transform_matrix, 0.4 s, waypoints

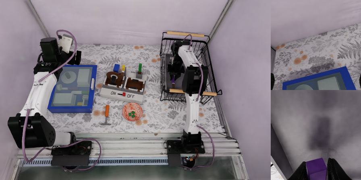R 420 -279 67, -22 2 -98, -10 -99 0, 20. L 427 306 307, 88 -7 -47, -18 -97 -19, 94. Camera -165 8 937, 50 -4 -87, -2 -100 4
right matrix: 0.970 -0.102 -0.221 0.420 -0.100 -0.995 0.019 -0.279 -0.222 0.004 -0.975 0.067; gripper: 0.020
left matrix: 0.444 -0.177 0.878 0.427 -0.253 -0.965 -0.066 0.306 0.859 -0.192 -0.474 0.307; gripper: 0.094

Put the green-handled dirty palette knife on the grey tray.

right matrix: 0.970 -0.102 -0.221 0.420 -0.100 -0.995 0.019 -0.279 -0.222 0.004 -0.975 0.068; gripper: 0.044
left matrix: 0.443 -0.177 0.879 0.427 -0.253 -0.965 -0.066 0.306 0.860 -0.192 -0.473 0.307
